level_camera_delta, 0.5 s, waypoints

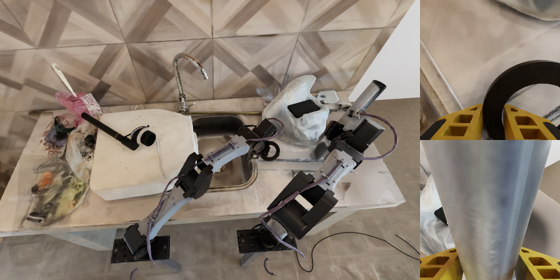R 456 667 486, 30 48 83, 89 17 -42, 42. L 211 875 535, 35 85 38, 87 -15 -47, 16. Camera 908, -2 83 55, 100 3 0

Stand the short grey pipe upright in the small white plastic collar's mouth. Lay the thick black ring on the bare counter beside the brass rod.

R500500500500500500458 L507510491498502501484
